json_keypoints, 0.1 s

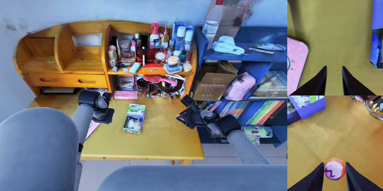R 488 -123 89, 50 55 -67, 75 -66 1, 32. L 478 243 73, 30 -6 -95, -17 -99 1, 23. Base. Camera 63 62 670, 70 0 -71, 0 -100 0
{"right": {"points": [427.8, -189.6, 169.0, 468.1, -106.1, 88.6, 507.0, -140.6, 89.0]}, "left": {"points": [441.6, 250.5, 187.5, 474.0, 221.9, 73.5, 481.3, 264.1, 73.1]}, "base": [0.0, 0.0, 0.000]}

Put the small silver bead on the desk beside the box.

{"right": {"points": [427.8, -189.4, 169.1, 468.9, -106.7, 88.6, 506.1, -139.7, 89.0]}, "left": {"points": [439.7, 219.5, 188.0, 471.4, 190.4, 73.8, 478.6, 234.2, 73.3]}}
